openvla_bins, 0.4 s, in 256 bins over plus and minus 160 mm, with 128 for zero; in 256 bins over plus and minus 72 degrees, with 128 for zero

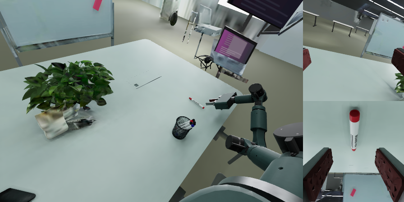R 382 8 949, -62 9 78, -69 42 -59, 42. L -618 133 148, -58 -65 49, 81 -51 28, 86. Base. Head -37 49. Camera 662, 18 -71 -69

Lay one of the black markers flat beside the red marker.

127 127 127 129 128 127 125 128 128 128 128 128 128 255 128 128 128 128 128
